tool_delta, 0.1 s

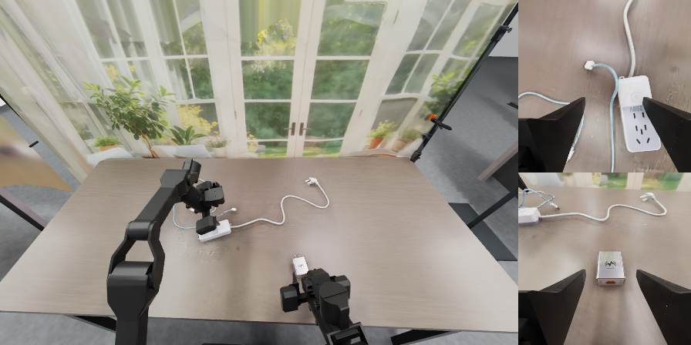R 145 646 225, -15 52 84, 98 0 17, 64. L -149 628 426, 40 90 16, 21 8 -97, 73. Camera 693, 1 70 72, 100 -1 0

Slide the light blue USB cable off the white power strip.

R500500500500500500499 L498508502499499496499
